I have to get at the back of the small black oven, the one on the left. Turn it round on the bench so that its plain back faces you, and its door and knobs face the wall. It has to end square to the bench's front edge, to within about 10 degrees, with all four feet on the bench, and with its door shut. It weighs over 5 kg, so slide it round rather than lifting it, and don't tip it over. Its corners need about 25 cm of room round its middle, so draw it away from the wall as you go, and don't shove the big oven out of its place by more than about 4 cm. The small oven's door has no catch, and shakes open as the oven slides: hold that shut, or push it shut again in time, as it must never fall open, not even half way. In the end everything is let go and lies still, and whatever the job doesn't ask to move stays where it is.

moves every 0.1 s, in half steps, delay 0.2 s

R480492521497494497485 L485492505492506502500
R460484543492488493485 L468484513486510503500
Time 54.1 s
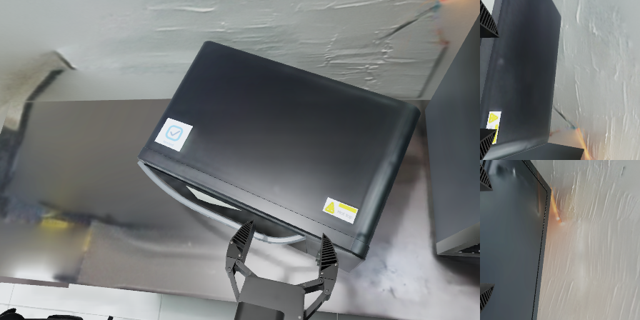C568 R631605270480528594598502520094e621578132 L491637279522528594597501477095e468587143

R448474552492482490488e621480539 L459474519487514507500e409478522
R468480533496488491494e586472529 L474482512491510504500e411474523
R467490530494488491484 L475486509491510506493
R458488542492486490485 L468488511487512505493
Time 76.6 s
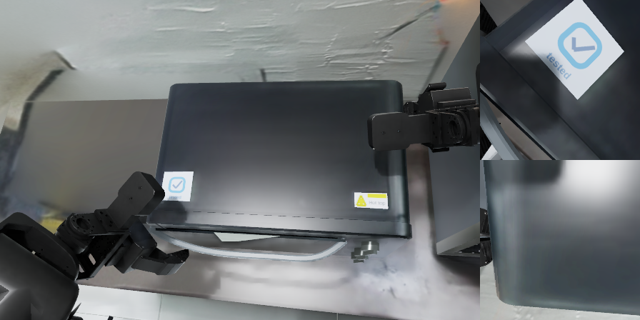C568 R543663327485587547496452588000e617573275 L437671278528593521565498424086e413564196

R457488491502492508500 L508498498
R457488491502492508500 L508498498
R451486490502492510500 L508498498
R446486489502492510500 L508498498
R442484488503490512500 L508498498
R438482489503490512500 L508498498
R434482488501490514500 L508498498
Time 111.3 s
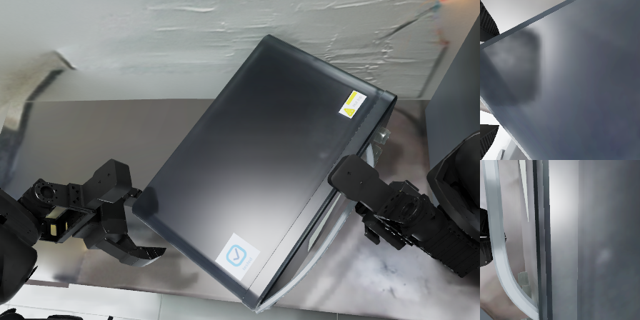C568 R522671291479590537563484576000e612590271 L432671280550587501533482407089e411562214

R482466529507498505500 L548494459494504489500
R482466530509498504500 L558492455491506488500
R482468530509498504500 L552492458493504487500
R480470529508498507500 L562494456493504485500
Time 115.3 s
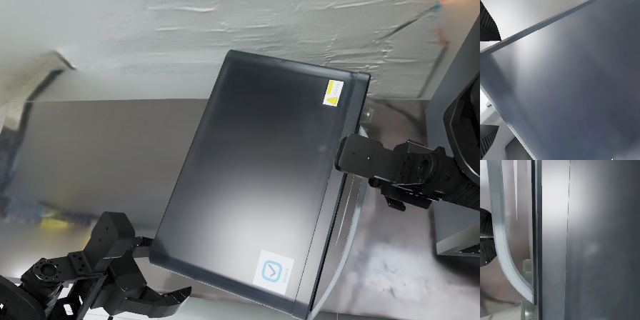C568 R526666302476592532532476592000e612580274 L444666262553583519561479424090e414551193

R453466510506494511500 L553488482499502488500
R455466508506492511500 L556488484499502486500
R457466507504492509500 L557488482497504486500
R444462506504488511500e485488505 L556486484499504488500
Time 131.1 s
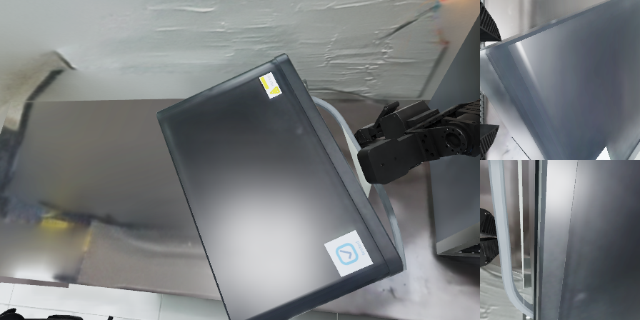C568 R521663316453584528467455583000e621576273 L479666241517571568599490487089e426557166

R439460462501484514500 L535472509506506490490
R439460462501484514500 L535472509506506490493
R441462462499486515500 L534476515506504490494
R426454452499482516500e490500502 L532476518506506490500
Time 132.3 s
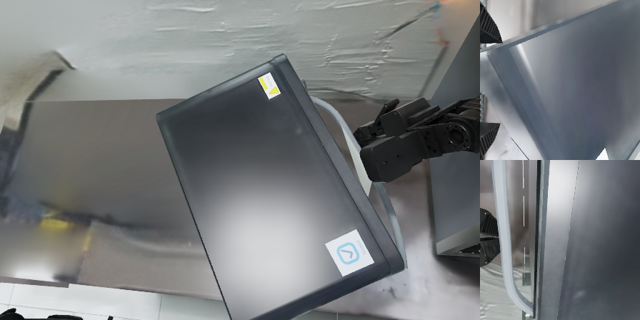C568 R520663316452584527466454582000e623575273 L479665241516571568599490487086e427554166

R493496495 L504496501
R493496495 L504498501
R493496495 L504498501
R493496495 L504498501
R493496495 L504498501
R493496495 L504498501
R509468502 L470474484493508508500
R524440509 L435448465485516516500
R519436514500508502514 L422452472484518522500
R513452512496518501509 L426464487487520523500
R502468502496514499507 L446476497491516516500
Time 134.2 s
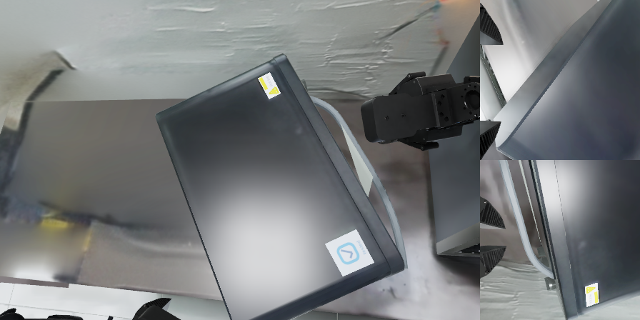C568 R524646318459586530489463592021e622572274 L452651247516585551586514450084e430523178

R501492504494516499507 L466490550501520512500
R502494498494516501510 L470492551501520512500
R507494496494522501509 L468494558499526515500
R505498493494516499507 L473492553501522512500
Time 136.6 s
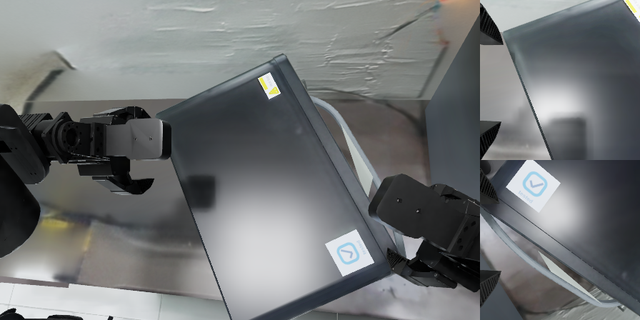C568 R531642271478593531554485583076e621578273 L433644312514596526490527404084e412553218

R509504445496508501505e498468509 L497494562501520506500
R509524476 L493492565501518504500
R504550491 L495492571499524506500
R505550493498502498500e491496504 L498492566501520504500
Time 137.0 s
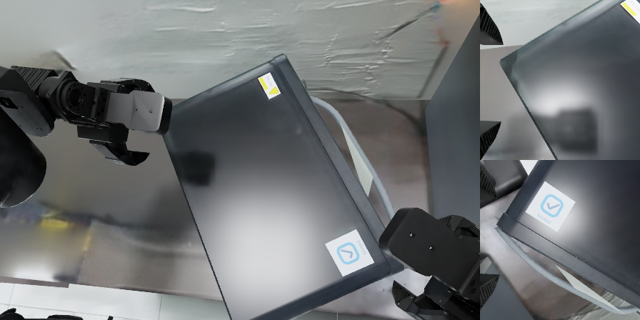C568 R532645263479593531558487580081e621576273 L432644324512597521471524407084e414565228

R503556495e489490506 L496518548500512502500
R503564505 L496548538502510502500
R506552501 L500544520500506502500
R506542499 L500546508
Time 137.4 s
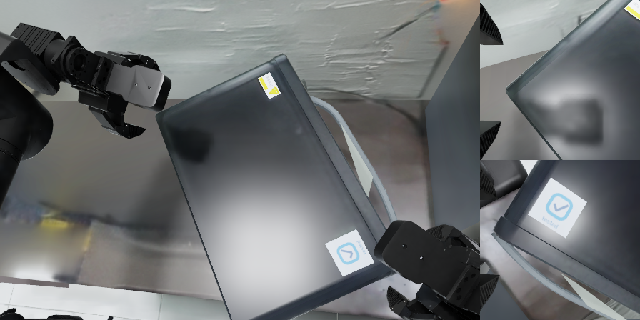C568 R532655263479593530559487580081e620578273 L432648333512597520461523411084e417575237

R502538502 L499550504
R503538497e490508500 L502558498
R502530500e490504502 L502548498
R503522503 L502532498
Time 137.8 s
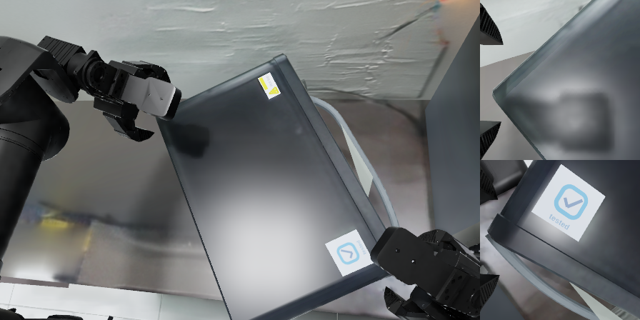C568 R532663262479593530559488580081e619582272 L432658334512597520461523411084e420579240

R503518503 L500526498
R502516500 L500524500
R502514500 L502524500
R500512500 L502520500
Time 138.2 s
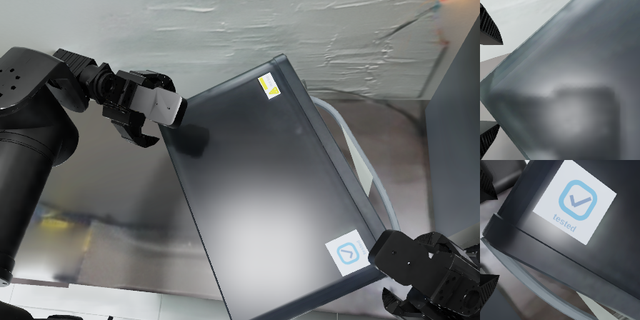C568 R532666262479593530559487580081e619582272 L432662334512597520461523411084e421581241

R500512502 L502516500
R502510502 L500516500
R502510502 L502516500
R502510500 L502516500
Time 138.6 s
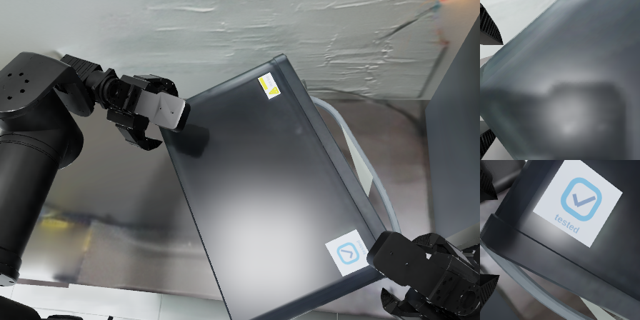C568 R532668262479593530559487580081e619583272 L432665334512597520461523411084e421582241

R502508500 L500512500
R500506500 L500508500
R500504502
hold
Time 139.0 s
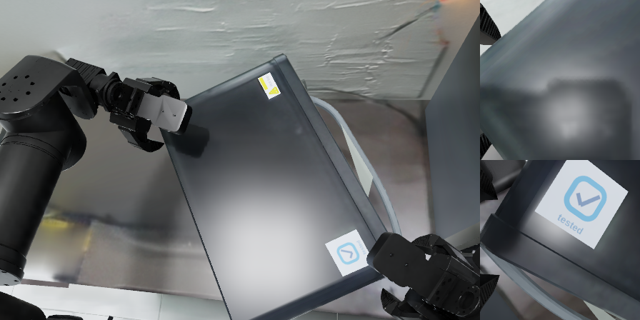C568 R532669262479593530559487580081e618584272 L432667334511597520461523411084e422583242

hold
hold
hold
hold
hold
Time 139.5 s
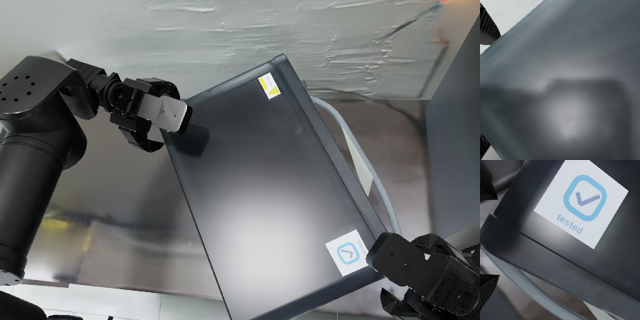C568 R532669263480593530559487580081e617584272 L432668334512597520461523411084e422583242

R485500505 L513500495
R468500511 L525502493
R471492527504502501500 L523512485498502498500
R486488538508504500500 L513520477494502499500
R492482547511506502500 L507520474492502502500
R490476559513508503500 L509518476494504501500
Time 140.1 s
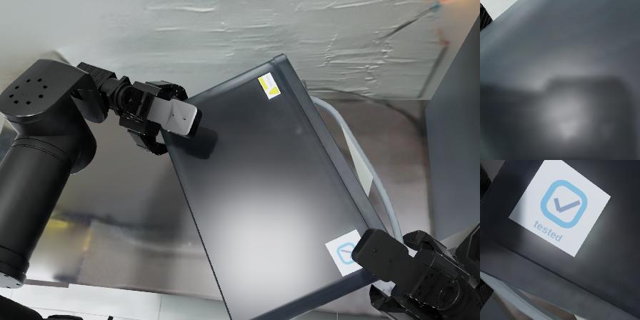C568 R528669264480593530558487580083e614584273 L436670332512597519461522411084e421583241

R487470572517510504500e504496501 L512528469492506500500
R484468587522512506500e504496501 L516536462488506501500
R486468587520512506500 L514532460487504499500
R490466586519508504500 L512528459487502499500
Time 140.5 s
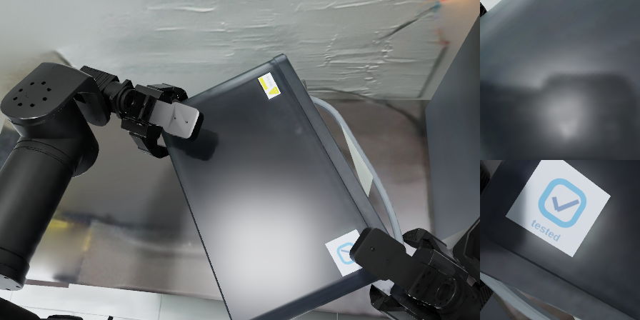C568 R528670264481594530558486581085e614584273 L436670331512597519461522411086e421583240

R490464588519508504500 L509526457489502498500
R491462590519508504500 L507528456489502498500
R491462590519508502500 L506530454487502499500
R489458611521508504506e504474507 L507532456488502501500
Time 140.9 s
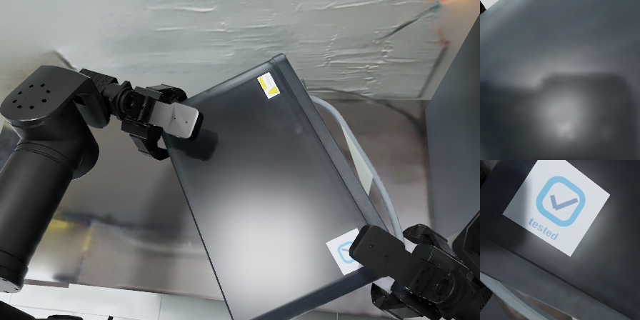C568 R529670265481594529556486582086e614584273 L436670331514597519464523410087e421583240

R492464598519506502500e505482505 L506532454488502501500
R490452635527508502500e506472507 L506534452487502499500
R491464602521508504500 L506536452487502499500
R483448651529512504500e506470509 L504536454486504501500
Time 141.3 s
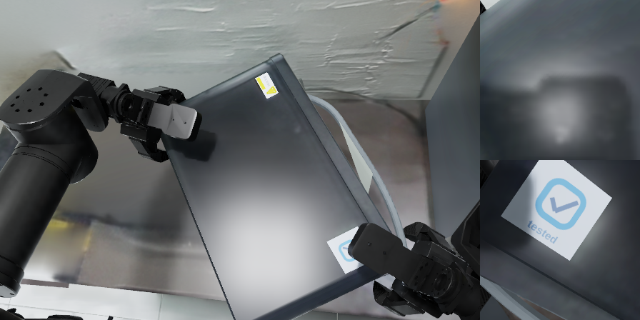C568 R530671264482595526552487585083e614583273 L436671330515597520467524409087e420582239

R491460602521508502500e505486503 L504532450486504501500
R481448639528512506500e505484503 L504530452486504501500
R486462597520510506500 L504528450486504501500
R476446634528514508500e505482505 L510532441484504501500e496498489
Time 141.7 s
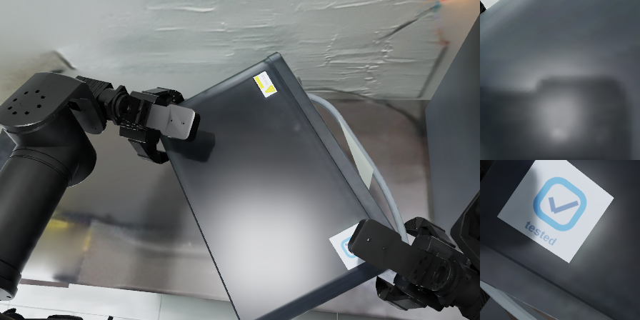C568 R531671267484595526549485586083e614583273 L435671330515597520469524408086e420581238

R481448619524512507500e505486503 L505530448486504501500
R479452623522510506500e500478508 L508528453487502499500
R484458606517508502500 L506528452487502499500
R471446651526512507500e494474510 L512532440485502499500e493496487
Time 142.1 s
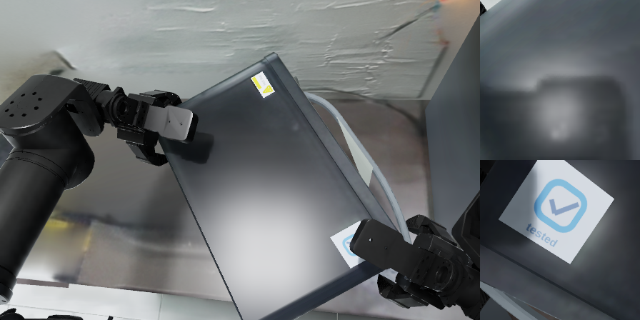C568 R532671267484595526548484586083e614583273 L434671329515597520471523407085e419581237

R483460602519508504500e500492502 L505528448486502501500
R470448637528512508500e498490502 L515540429482504500500e492494483
R479460594518508506500 L509534449487504499500
R465448632527512511500e497488505 L521548426481506498500e493498485
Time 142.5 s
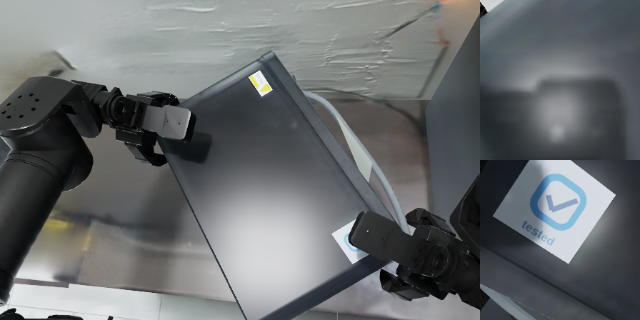C568 R533672268486596524545485588084e614582273 L433670330514597521473524407085e419580237

R479464594520508506500e500500500 L511534446486504501500
R462450629529512510500 L524552421479506498500e493498485
R474466589518510508500 L514536444485504499500
R459452632527512511500e493492504 L522552420479504498500e493496485
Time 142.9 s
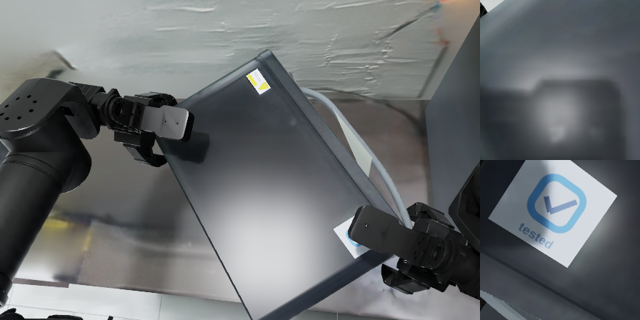C568 R533673272486596524543484589083e614583273 L433670329515597521475524406085e419580236

R477462595520508506500e496498501 L512538440485502499500
R457448644531512510500e491494504 L520550422481504498500e493496487
R463454614522512509500e491490504 L517550425481502498500e495496487
R448446650531514512500e487492505 L514542440484504499500
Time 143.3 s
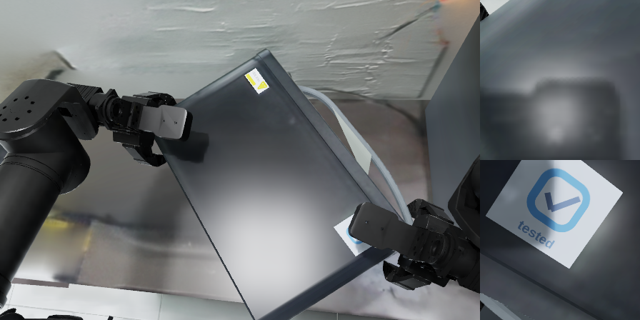C568 R535674269488597521541485590083e614583273 L433670328516596521477525406085e418580236

R463456612522510509514e491492504 L524554419479506498500e495500487
R447448651529514512500e485492505 L522552424479506498500e496500489
R434442670534516517496e481492506 L521548426480506500500e496498489
R435438647530520518493e487490505 L519544439484506499500
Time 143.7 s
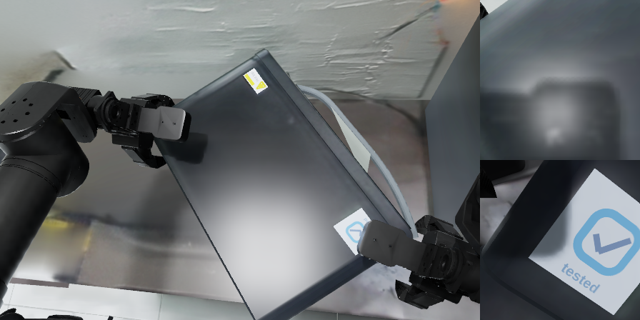C568 R537675272489597522538484591091e615584273 L431669329515596522479525405085e418579236

R500500500500500500500 L500500500500500500500
R500500500500500500504 L500500500500500500500
R516504472493498497507 L513512493
R515508466493496497506 L508508498
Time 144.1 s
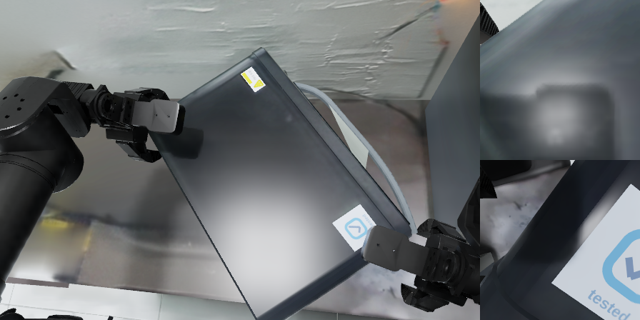C568 R539676267490598519537486592084e615585272 L430668330515596523479526406084e418579236

L503498505
L503496505
L503496503
L503496503
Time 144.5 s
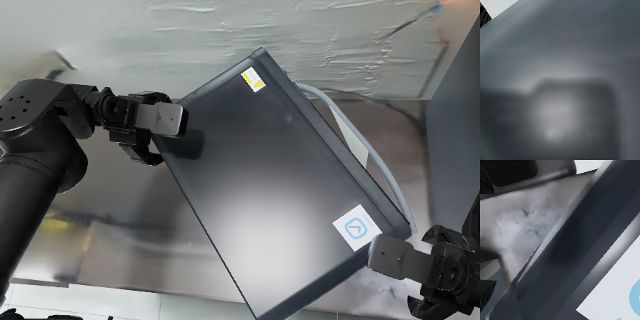C568 R541677263491598516536488593090e617585272 L431670329515597521479524405084e419580237

R499482515505506503492 L496494509
R498470529510512508492 L489494517500502502500
R493468534512512510493 L489494506499504504500
R491466533510510508500 L494490491499504504500
R483472534508508507500 L496496491
R477480538505506505500 L495504495
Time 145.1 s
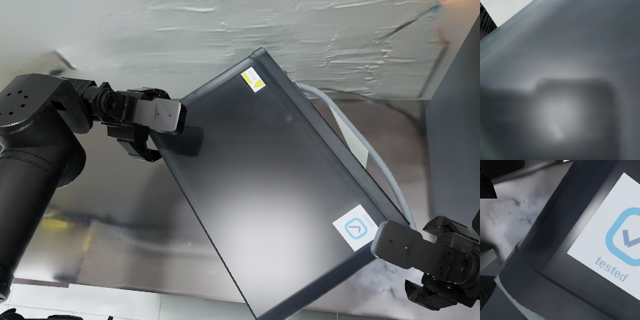C568 R540671270487596524544483588083e619583272 L430668330514597521476524406084e419581238

R466490532 L497510497
R456496526 L497512497
R467494528502500502500 L503518487496502501500
R483490534507502503500e490506500 L509524478494502501500
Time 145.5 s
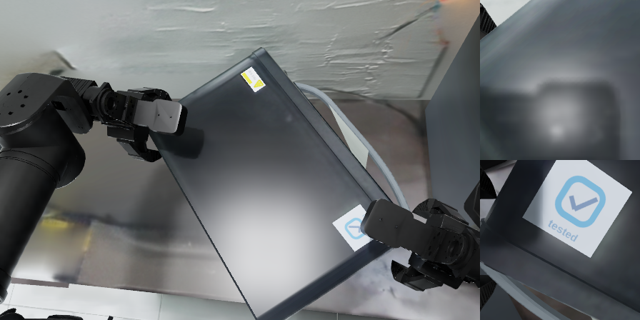C568 R533669275486595526545483587083e617582273 L430669330514597520475523406084e419580237

R490486539509504502500e498506498 L513528475492504500500
R488482548511508504500 L513526473492504500500
R486474556513508505500 L517526466490506500500
R483468565518510506500 L522526458487506499500
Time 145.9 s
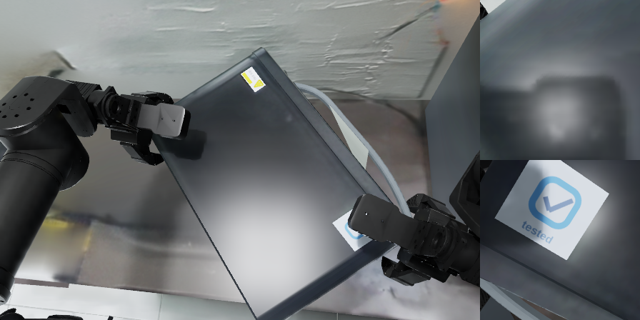C568 R533669276486596526545483588084e615583273 L431671329514597519475522406084e419581237

R484470567517508504500 L519522457487504499500
R487472570515504503500 L517520455489504498500
R487470574515504503500 L513520456489502498500
R490468576517504502507e499490504 L513524456489502496500
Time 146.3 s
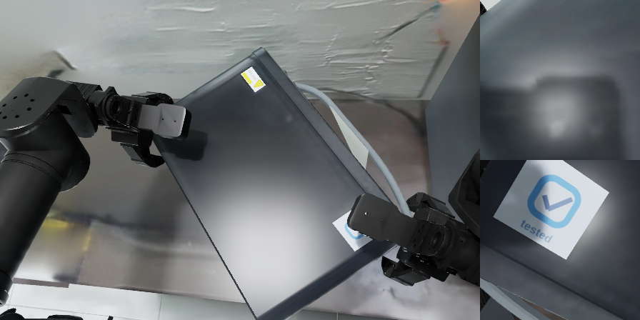C568 R533669277487596525543483589086e614583273 L431670327514597519477522405086e418580236

R489466574517504502500e498490502 L515522458489502496500
R487472574515506505500 L514526458489502496500
R486476577515504505500 L514528458489504498500
R488472576517504504500 L515530458487502499500
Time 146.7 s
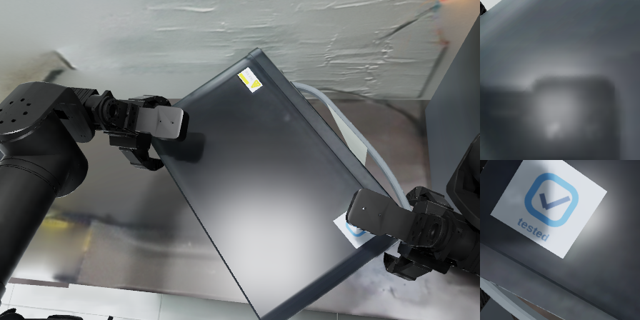C568 R533669278487596523539484590087e613582274 L431671326515597519480522404086e418579235

R490466578517504502500 L513532454487502497500
R491466580517504502500 L512530452487502497500
R489470582519504502500 L510530451487502499500
R484470596522506506500e495490503 L510532451487502499500
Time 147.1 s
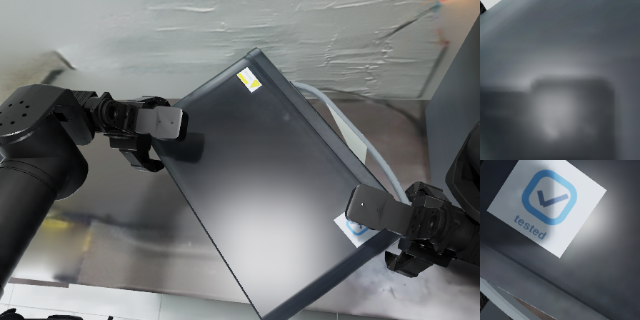C568 R534669280488597521536484592088e612581274 L431671325516597520483522404087e417578234

R488472586519504504500e497492503 L512536450487500497500
R489470584517506504500 L514534450487500497500
R489468584519506504500 L513530448485502497500
R489464582519504504500 L513528446485502497500
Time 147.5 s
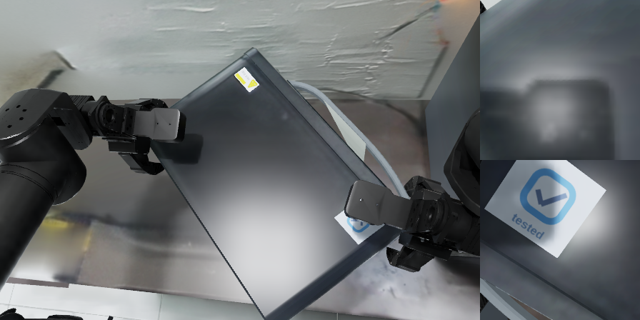C568 R534669281488597520533485593089e612580274 L430671325517596521487523404088e417578233

R487464583519504504500 L513532446485502499500
R482462596521504504500e493482506 L513532448485502499500
R486466587519502504500 L515534448487502497500
R484466585520504506500 L515532446487502497500
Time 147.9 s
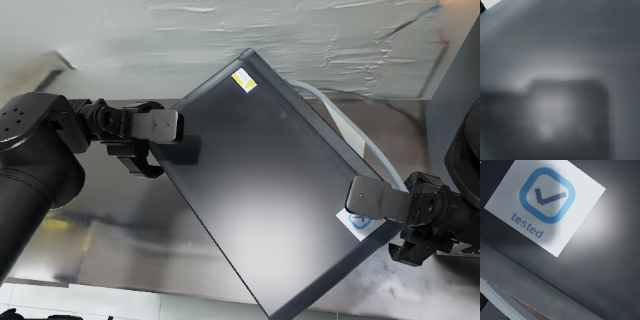C568 R535669284490598519528485595088e611579275 L430671323517596520491522403088e416576232

R483464581520504506500 L515534446485502497500
R477460595522504508500e495480505 L521536434483502496500
R484464585520504506500 L516530441485500497500
R481464582520504506500 L523538434483502496500e496492491
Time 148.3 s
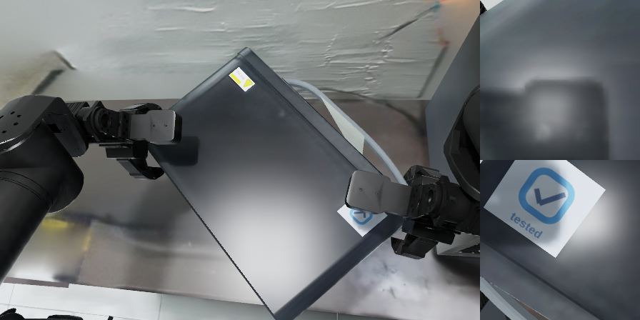C568 R536669287490598519525484595087e610578275 L429671322517596521494522403088e416576232

R472458588520504508500e493476506 L518534439485502497500
R478462580520502508500 L529542418480502494500e493486485
R468460580521502510500e495476505 L525540425480500494500e496490489
R472464571518500508500 L519536437483502496500
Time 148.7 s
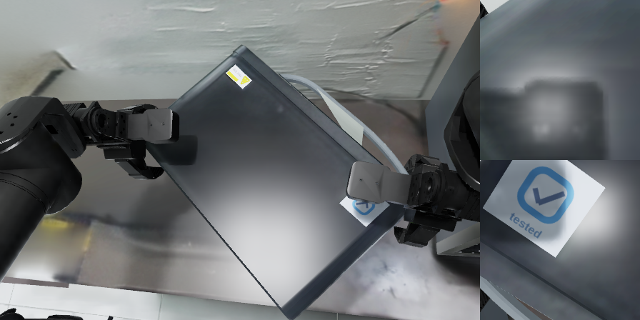C568 R537668289491598519523483596086e610577275 L429670322518596522497522403086e416575231

R472470561514500507500 L537550408478502492500e492488483
R468472552512498508500 L532552413478504494500e495492487
R469474554512498508500 L537556408478504492500e495494487
R471474553514498509500 L539550404478504492500e492486483
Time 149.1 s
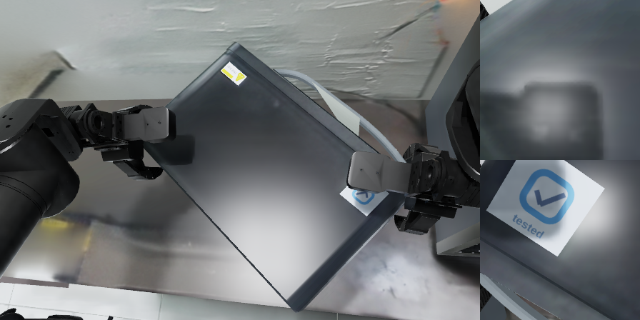C568 R537668295491597521520481596086e610575276 L427670322518596523501523403085e415573230

R465474565515498511500e491480504 L540552401478504492500e492486481
R463470565517500511500e489478504 L562570378473506489500e491484475
R473470557516500507500 L532552420481506496500
R473466555514500507500 L555570392474508491500e497496486
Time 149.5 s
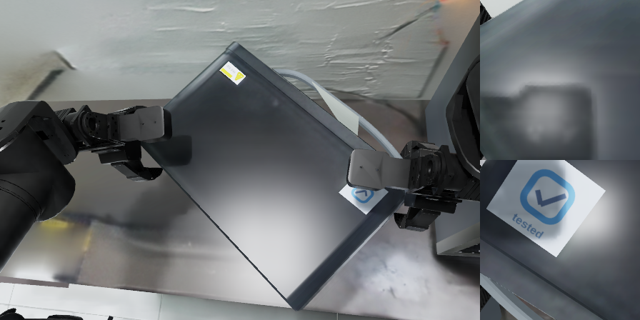C568 R537668296490597520517482597086e609573276 L425669323518595526505525403086e415572229

R472466559514498507500 L542554411478506492500
R473472553514500509500 L567576381471510488500e497498486
R470474549514498509500 L542554411476508493500
R471472545512500510500 L572580376469512488500e497500488
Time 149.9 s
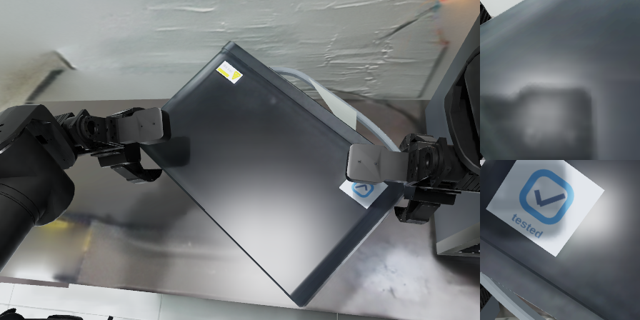C568 R537667298490597521515481597086e608571277 L424668324517595528508527404086e414571228

R471470547514498509500 L544554411478508492500
R473468545514500509500 L573582376469514488500e497500488
R472468549514500507500 L546558408476510493500
R471472547512500508500 L577584371466514487500e498500490
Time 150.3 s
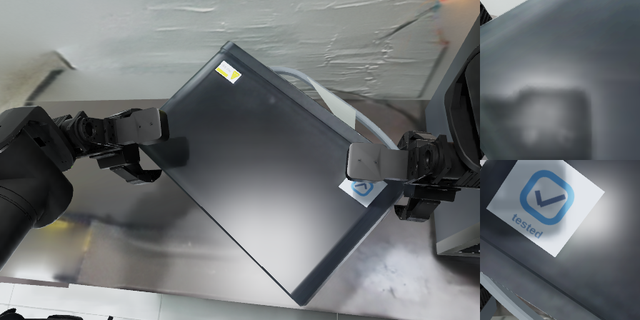C568 R537667299490597520513481597086e608571277 L425668322518594528511526404086e414571228

R472476551514498507500 L545558406476508493500
R471476547512500510500 L578586369466514487500e498500490
R472472549514498509500 L549560406474510491500
R473472547514500509500 L580588368465514487500e498502490
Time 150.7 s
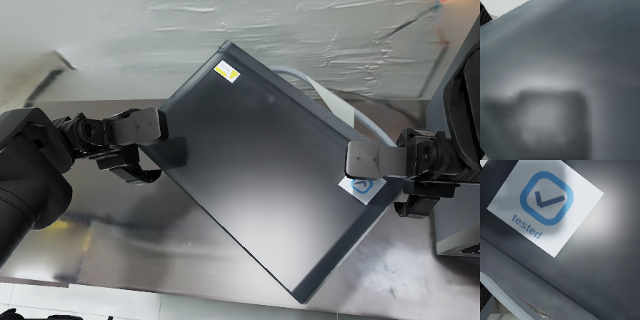C568 R536667300490597520511481598087e608570277 L423667324517594530513528405086e414570227

R474470549514498507500 L549560404476510491500
R473470547512500508500 L580588370466514487500
R475470546514500509500 L567578385467514491500e499506496
R474472542514502509500 L565574384467516491500e499504494
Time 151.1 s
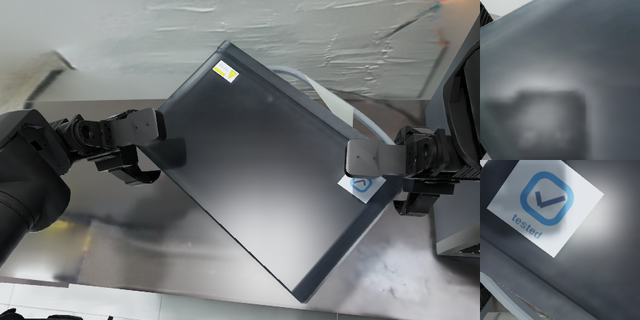C568 R536667301489597520509481598087e608569277 L425669321519594528514526404086e414570227

R500500500500500500500 L500500500500500500500
R500500500 L500500500500500500500
R499496504 L493494508
R497496505 L488488511
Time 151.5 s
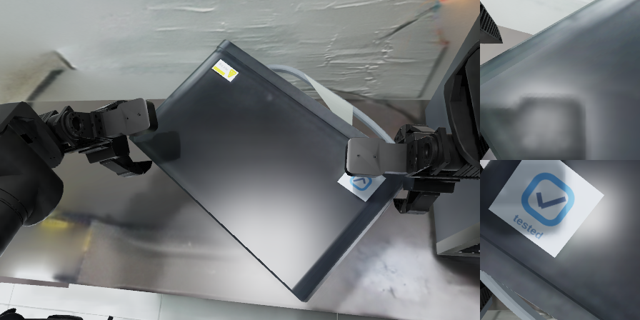C568 R536667301489597520509481598086e608569277 L422667324517594531515528405085e414570228

R497498505 L497494505
R497498505 L497494505
R497498505 L497494505
R507498494 L497496505497506503500
R515498484502502502500 L499502504493514506500
R510504479501510504500 L500510502491514504500
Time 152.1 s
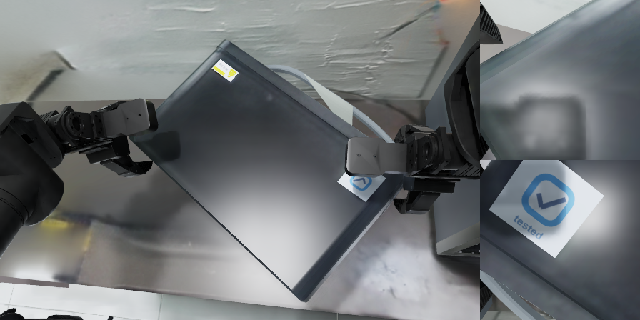C568 R537666301489597522510479597085e609570277 L421666325517594529512528405084e415572229

R498512480497518505500 L500514500489514504500
R490514490497516503500 L503510493491512506500
R484510501498514502500 L508508488493510506500
R480502510501508504500 L518516478492508502500
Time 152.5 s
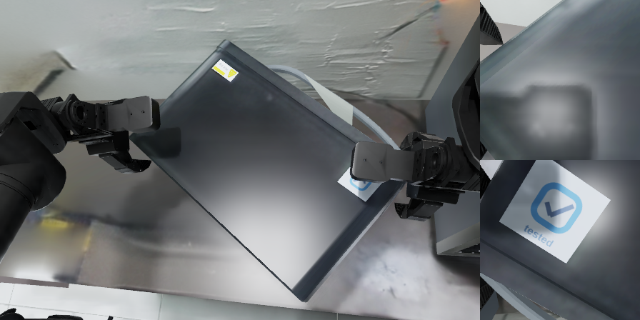C568 R537668300489597523519479596083e610572276 L422668325516596523503522403084e416575232

R478496521503502505500 L527526476491506498500
R475486528508502507500 L529528473491506496500
R470476533512502508500 L527524474491504496500
R466470540514502509500 L531528471491506496500
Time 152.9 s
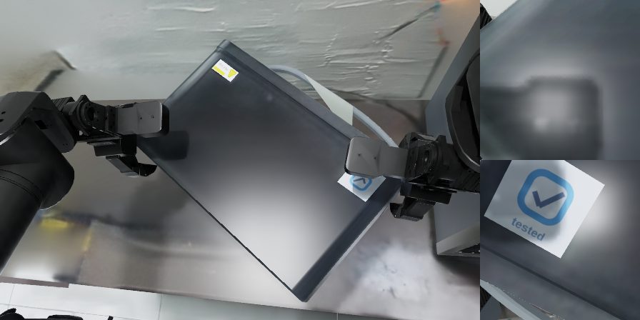C568 R536669300489597522522481596086e609574276 L425670322517597518499519402084e416576232

R461466547515502511500 L537532463489508494500
R461464549515502511500 L535526462489506494500
R464464551515500511500 L534522460490504494500
R464462553514498509500 L534522458490504492500
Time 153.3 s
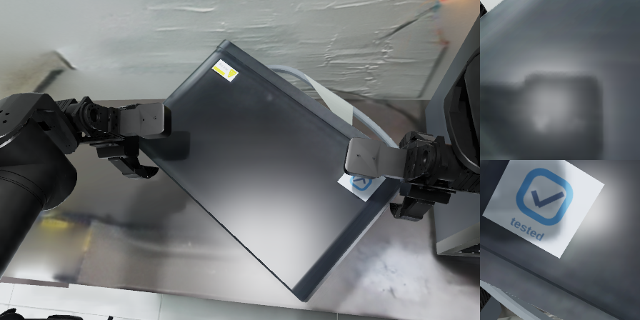C568 R536669300490597522522480596086e608574276 L425671322517597518500519402086e416576232

R463460557514496509500 L533524454488504492500
R465462557515496511500 L535524456488504492500
R466466559517498511500 L537526455488504492500
R464468559517498511500 L543532452488506490500
